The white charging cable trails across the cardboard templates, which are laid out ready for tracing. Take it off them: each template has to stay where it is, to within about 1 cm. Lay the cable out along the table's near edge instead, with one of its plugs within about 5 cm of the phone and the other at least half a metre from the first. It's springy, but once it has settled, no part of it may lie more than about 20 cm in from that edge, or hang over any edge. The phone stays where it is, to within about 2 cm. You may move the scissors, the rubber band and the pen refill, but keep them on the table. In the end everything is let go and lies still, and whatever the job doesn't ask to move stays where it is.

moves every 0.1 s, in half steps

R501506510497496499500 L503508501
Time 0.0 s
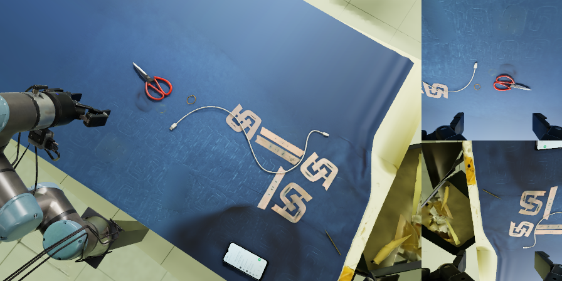C574 R597686212527587540417499556088 L423683326526587543415500552088

R504514518495494497500 L505514503499502503500
R508534544490484495500 L515534508495502504500
R511552566486476494500 L523552512494504506500
R517576599480462492493 L533576517490506509493
R520594626475454489493 L540596521489508512493
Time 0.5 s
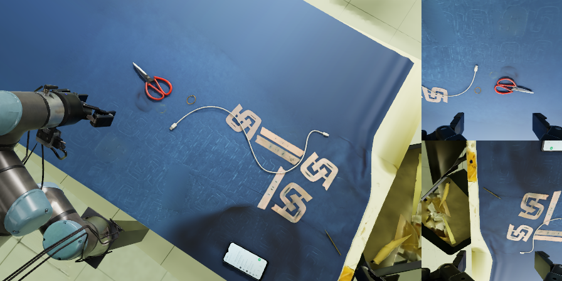C574 R599691220525589538412505548088 L425689327524588540416499554088

R522610646471444488488 L545612523487508513489
R522620659469440487488 L550622524485510513489
R522624667469436487491 L552626525485510513490
R523626669469434489491 L552630525484510516492
R524626671469434489491 L553630527484510516491
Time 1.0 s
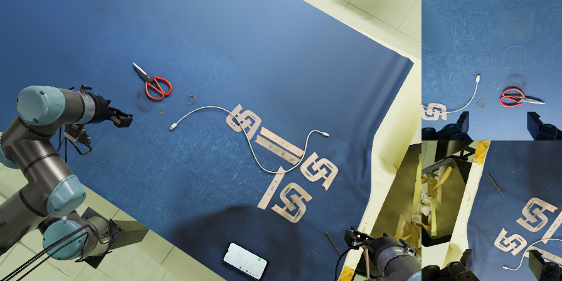C574 R602709243520593531403515517074 L433707331520593532418497558075

R524628673470432491492 L555630526484510516491
R524628673470432493491 L555632526483512514490
R524630673470432493492 L554632525483512514492
R524630673473432494492 L554632525483512514490
R526630672473430496492 L552632525483510514492
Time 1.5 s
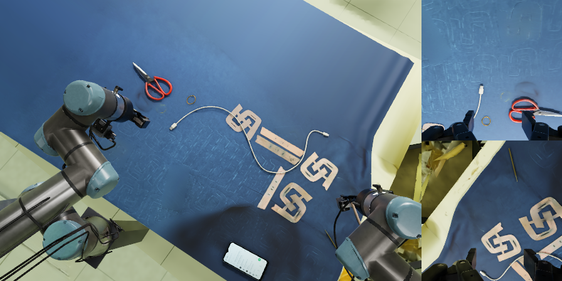C574 R606728269514597522404519479064 L441727335514596523422496563065

R526630672474430498491 L553632527483510514491
R526630670474430498492 L553632527483510514492
R526630670477430499491 L553632527483512512491
R524630671477428501492 L553630527483512512492
R524630671478428503492 L555630526483512512491
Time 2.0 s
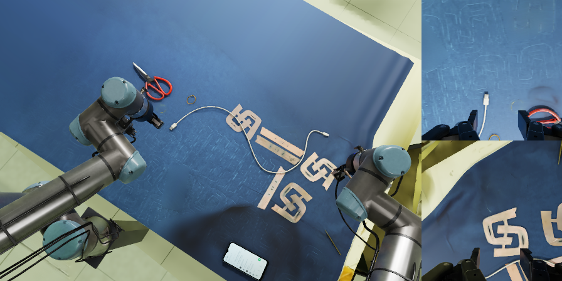C574 R610747294508599513419515444054 L449746339508599514426497568055

R524630671478428503492 L555628526483512512492
R525630668478428505491 L555628526483510512491
R524630667478430505492 L555628526483510512492
R521618651481436506492 L550616524484510509492
R519608637483442507493 L545606523486510509493
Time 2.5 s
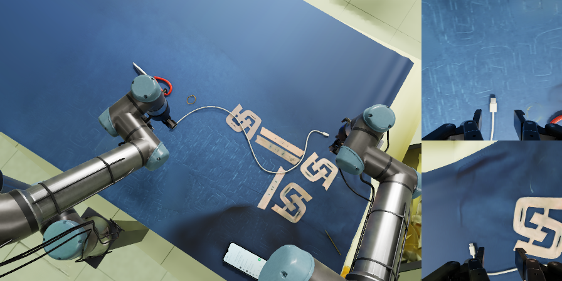C574 R614765319503600504444505417043 L457765342502600505430498572045

R514586607487454506500 L535582518489508506495
R511566580491466505500 L526564515491506505500
R506544553495478504500 L518540509495504504500
R503528530496486501500 L511524507
R501516516498492501500 L506512504
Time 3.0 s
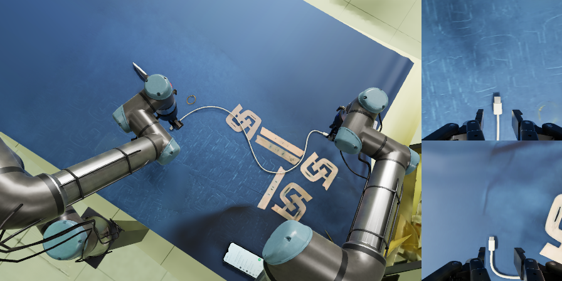C574 R616774331500600500459500409041 L461774344500600500433500574041

R501508508 L503506503
R499506504
hold
hold
hold
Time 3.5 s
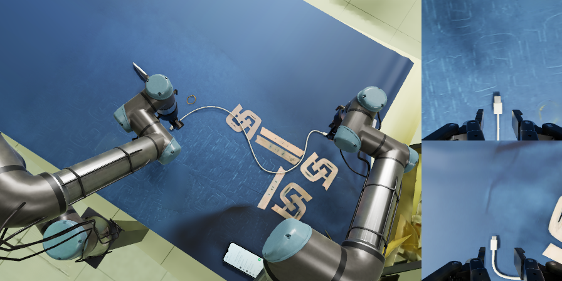C574 R616775332500600500461500408041 L461775345500600500433500574041

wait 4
R500506500 L500506500
R500512500 L500512500
R503530503500504500500 L498530501500496500500
R504546505 L496546499
R502558508 L494558500
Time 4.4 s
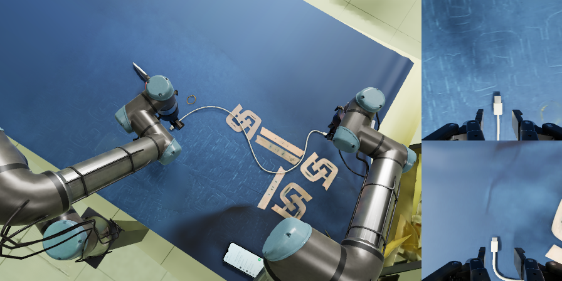C574 R616778332500600500460500408041 L461778345500600500432500574041

R502566508500506500500 L494564500500494500500
R502560506 L494558500
R501552504 L496552499
R501538502 L496538499
R501528502 L497528499
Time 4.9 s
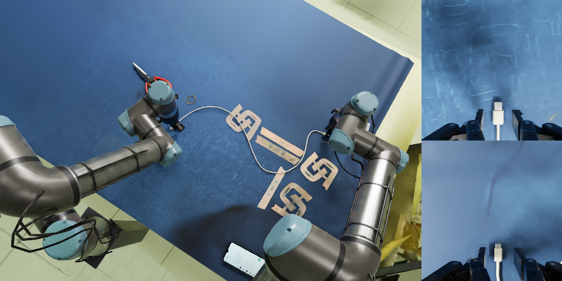C574 R616786333500600500458500409041 L461786345500600501431500572041

R500518500500500500460 L497518499498500501460
R500510500500500500460 L497512499498500501460
R500506500500500500460 L497506499498500501460
L497504499
R500502500500500500473 L497502499500500500472
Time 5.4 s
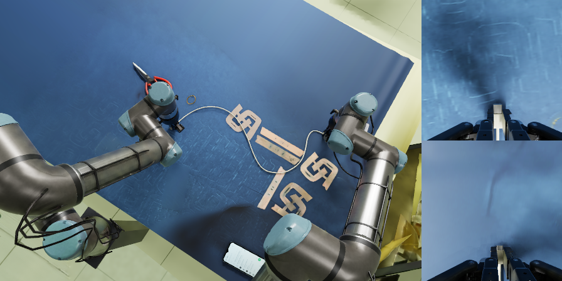C574 R616787333500600500458500409011 L461787345500600500431500572014

R499498498500500500488 L499502498500500500486
R499496498500500500490 L499500498500500500487
R499496498500500500490 L499500498500500500487
R499498498500500500490
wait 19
R497488499 L501492502
R497480499 L501484502
R496456499 L503460501
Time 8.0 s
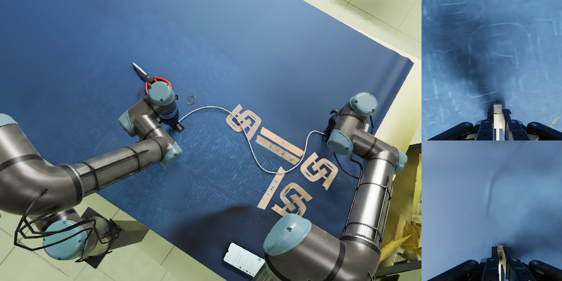C574 R616787333500600499458499409010 L461787345500600500431500572014

R496432499 L502438499
R494396502 L504406499
R492370502 L508380498
R490346503 L510354497
R490330501 L510338497
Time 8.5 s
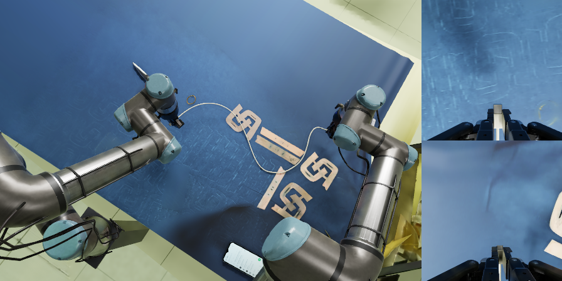C574 R615773333500600499458499409010 L462772345500600500431500572014

R488320502 L510328497
R488314502 L510322497
R481318493 L499326496
R472324484500504500490 L490332495
R452342463500510500490 L463350491500504500490
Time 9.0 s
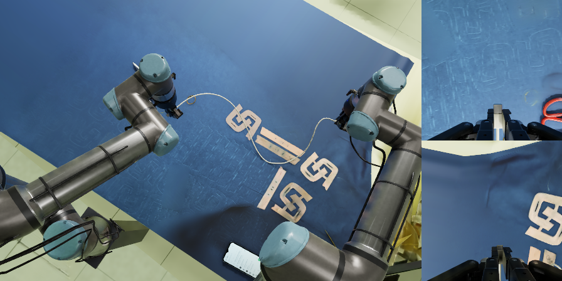C574 R612747333500600499458499409010 L463746345500600500431500572014

R434358446502514499490 L439366486500508500490
R409384420502522499490 L402394483500512500490
R389410397502526499490 L371416479500514500490
R368436377500532500490 L345442474500516500490
R355456364500536500490 L325464472500518500490
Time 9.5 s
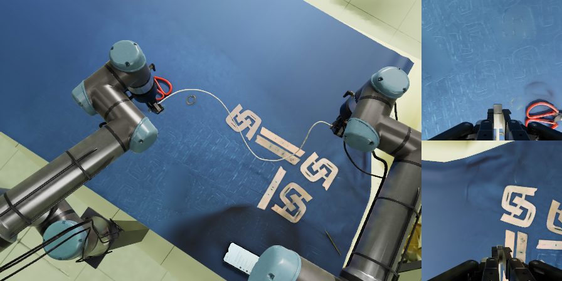C574 R599731320500600499448499415010 L448730342500600500436500577014

R346476354500538500490 L314482470500520500490
R341490347502540499490 L307496468498520501490
R339502346502540499490 L304508466498520501490
R338510344502540499490 L304516466498522501490
R338518344502540499490 L304524466500522500490
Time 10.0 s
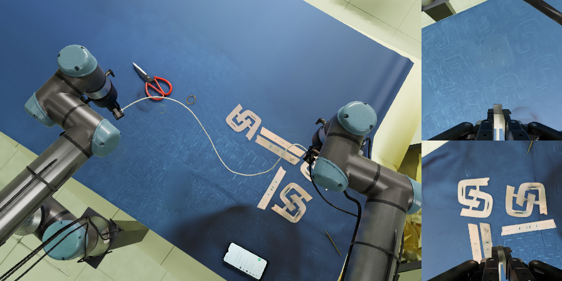C574 R575729298500600499431500427010 L419729338500600500444500583014

R338524344500540500490 L304530466500522500490
R338530344500540500490 L306536466500520500490
R339534346500540500490 L306540466500520500490
R341540345500540500490 L306544466500520500490
R343542347502540499490 L309546467500520500490
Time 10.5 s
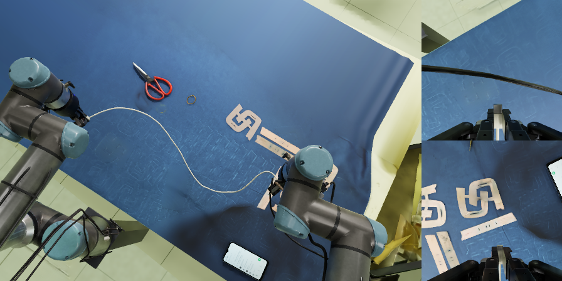C574 R551734275500600499418499443010 L390734334500600500454500589014

R347546350502540499490 L312550466500520500490
R350548353502538499490 L315552467498520501490
R354552360502536499490 L324556469498520501490
R359554363500536500490 L328558469498518501490
R368556372500534500490 L339560470498518501490
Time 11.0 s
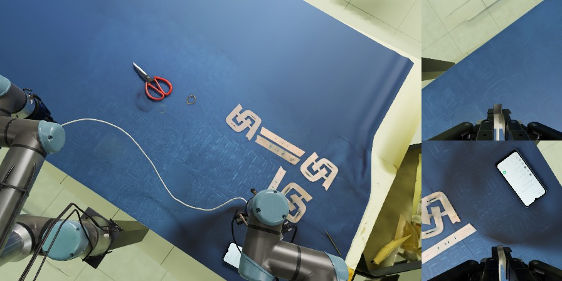C574 R528742253500600500408500461010 L363742330500600500463500593014

R377556380500532500490 L348560471500516500490
R393550396500526500490 L368554475500514500490
R408544410502524499490 L386550478500512500490
R429534430502518499490 L412540482500508500490
R447526448502514499490 L434530485500506500490
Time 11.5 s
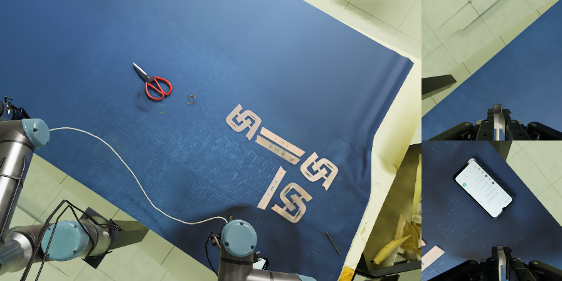C574 R512749238500600500403500474010 L344749327500600500470500595014

R466516467500508500490 L456520489
R481508481 L474514492
R491504490 L486508494
R494500496 L492506496
L497504497
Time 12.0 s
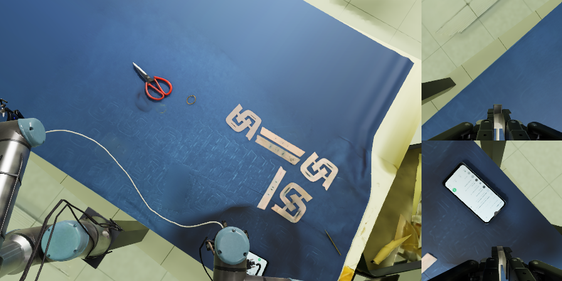C574 R509751235500600499403500476010 L340751326500600501472499596014

L497504497
L499504498
hold
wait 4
R502510499 L500508500
R502520499 L500518500
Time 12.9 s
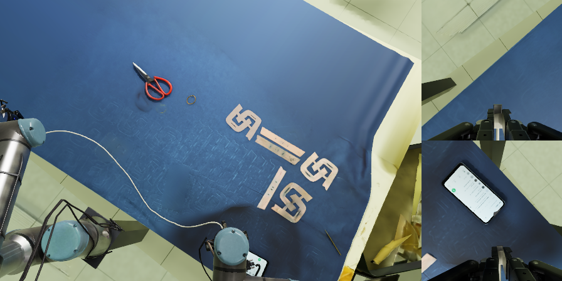C574 R509751235500600499403500476010 L340752325500600500471500596014

R502546499 L500544500
R503570501 L500566500
R503598501 L500594500
R503618501 L500614500
R503630501 L501626497
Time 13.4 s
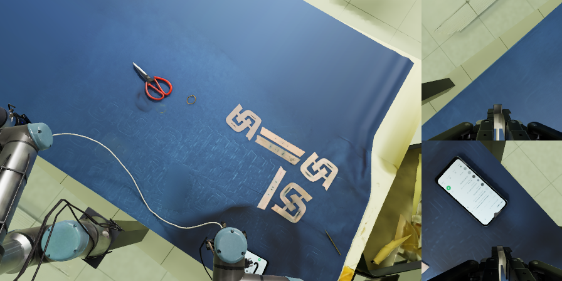C574 R509762235500600499403500476010 L340763326500600500471500596014

R503636501 L501632497
R500626500 L501624497
R500618500 L501614497
R500596500 L501594497
R500578500 L502576499
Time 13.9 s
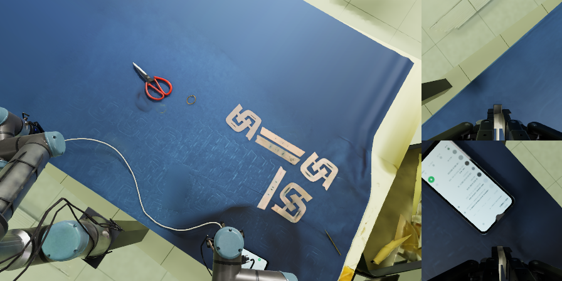C574 R509780235500600499403500476010 L340781325500600500471500596014

R500556500 L500554500
R500538500 L500538500
R500524500 L500522500
R500514500 L500512500
R500508500 L500506500
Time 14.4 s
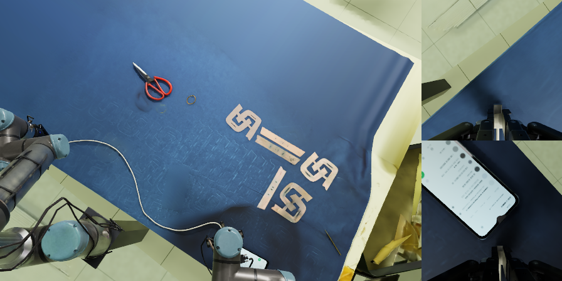C574 R509786235500600499403500476010 L340786325500600500471500596014

R500504500
hold
hold
R500500500500500500514 L500498500500500500514
R500498500500500500512 L500498500500500500509
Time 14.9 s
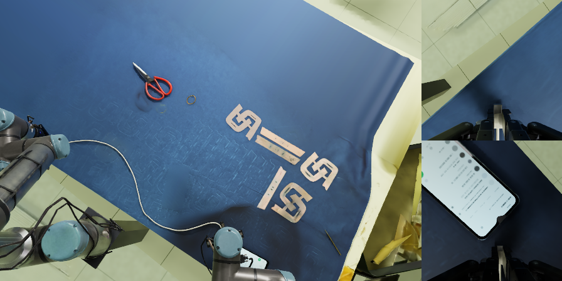C574 R509786235500600499403500476010 L340787325500600500471500596014

R500496500500500500512 L500496500500500500509
R500496500500500500512 L500494500500500500509
R500486500 L501486502500500500505
R501478502 L501478502
R505450503 L499452504
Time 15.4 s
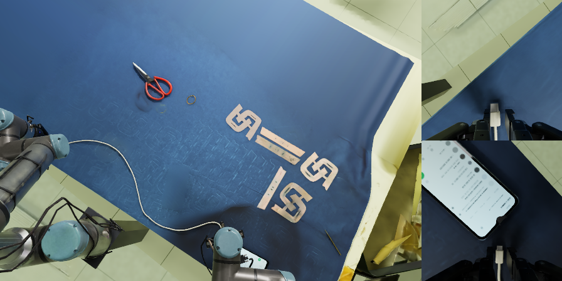C574 R509785235500600499403500476022 L340785325500600500471500596023

R507426502 L499428509
R520390502502500499518 L495392518500500500517
R530362501502500499518 L493362530500500500517
R539344502502500499533 L491344538500500500533
R546334500500500500533 L489334544500500500533
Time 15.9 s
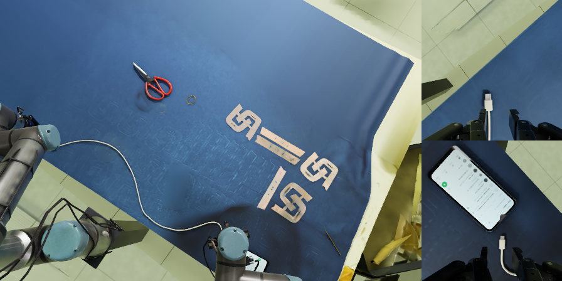C574 R512769235500600500403500476037 L339769328500600500472500596036

R542356499500500500525 L490356539500500500527
R535382499500500500520 L491382532500500500521
R525420498500500500508 L494420521500500500510
R515450500500500500506 L495450512500500500505
R508472499 L496472508
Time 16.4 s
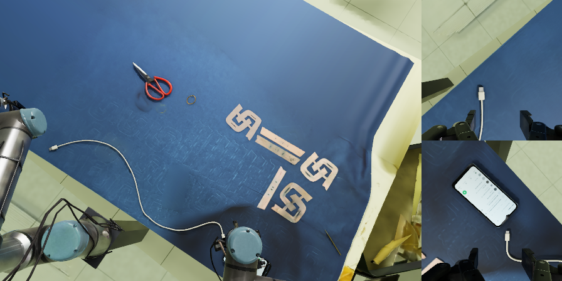C574 R517753235500600499403500476060 L338754333500600499472501596061

R504484501 L497486503
R503492501 L499492503
R503494501 L499494503
R503496501 L500496500
hold
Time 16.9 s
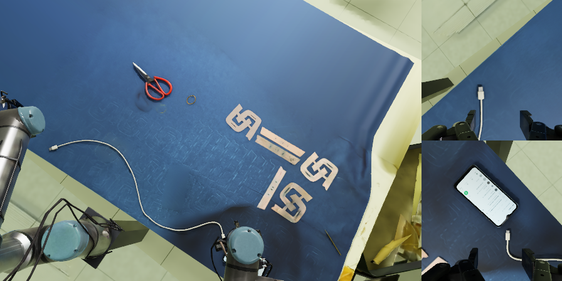C574 R517752235500600499403500476060 L338752333500600500472501596061

hold
hold
hold
hold
hold
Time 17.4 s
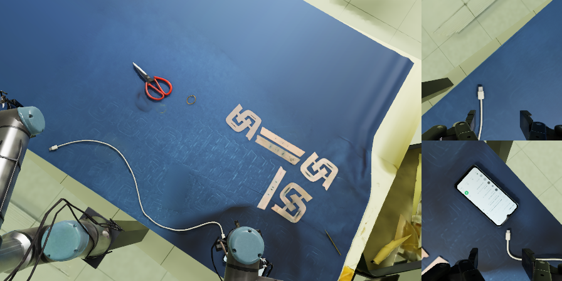C574 R517752235500600500403500476060 L338752333500600500472500596061

hold
hold
hold
hold
hold
